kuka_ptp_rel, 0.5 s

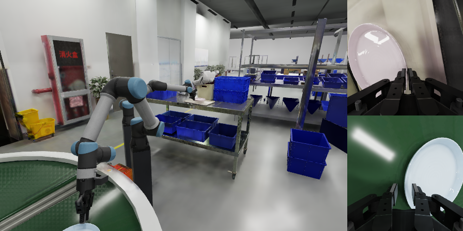R joints -313 -53 100 -162 -79 -112, -350 -948 43, -14 -42 -90, -28 -85 45, 26. L joints -173 -29 39 -128 -83 81, 932 585 143, 45 18 -88, -84 -26 -48, 5. Camera -220 -1634 659, 34 89 -29, 93 -36 0

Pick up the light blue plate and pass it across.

R: PTP_REL {A1 0.13, A2 0.45, A3 -0.19, A4 -0.30, A5 -0.25, A6 0.52}
R: GRIP(0.0)
L: PTP_REL {A1 0.01, A2 0.31, A3 0.46, A4 -0.75, A5 -0.03, A6 0.02}
L: GRIP(0.0)
